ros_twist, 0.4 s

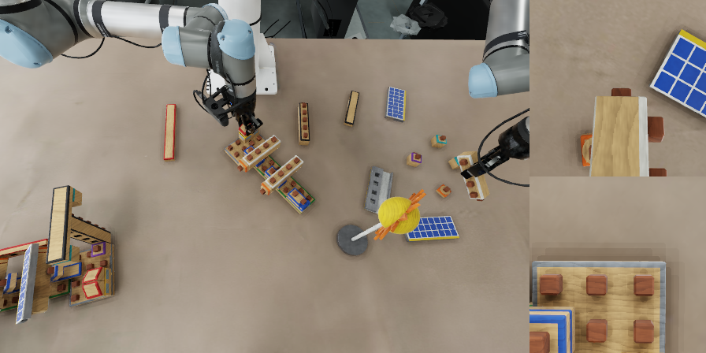R 331 7 68, -3 4 -100, -78 -63 -1, 32. L 543 599 152, 0 -1 -100, 49 -87 1, 44. Camera 800 5 697, -43 7 -90, 6 100 5

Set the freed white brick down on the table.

right_twist: {linear: {x: -0.001, y: -0.001, z: -0.008}, angular: {x: 0.00, y: 0.00, z: 0.00}}
right_gripper: {position: 0.001}
left_twist: {linear: {x: 0.000, y: 0.000, z: 0.000}, angular: {x: 0.00, y: 0.00, z: 0.00}}
left_gripper: {position: 0.003}
